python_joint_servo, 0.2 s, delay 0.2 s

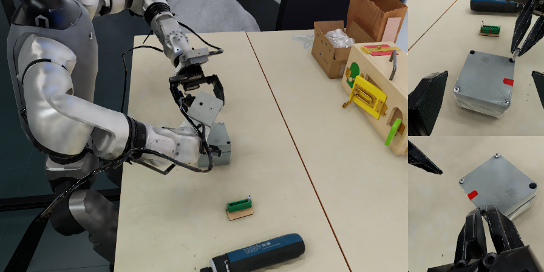R joints -67 -86 88 -6 66 -10 41, 259 -121 86, 21 80 -57, 96 -27 -2, 6. L joints -71 58 -78 -19 -73 10 -3, 278 -43 111, 31 -87 -39, -94 -34 2, 78. Camera 224 -698 580, 6 76 -65, 100 -8 1
right.servo_j([-1.162, -1.508, 1.541, -0.107, 1.152, -0.181, 0.723])
right.gripper.move(0.006)
left.servo_j([-1.237, 1.021, -1.355, -0.333, -1.269, 0.169, -0.057])
left.gripper.move(0.078)

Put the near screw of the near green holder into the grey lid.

right.servo_j([-1.149, -1.498, 1.549, -0.095, 1.143, -0.196, 0.710])
right.gripper.move(0.002)
left.gripper.move(0.079)
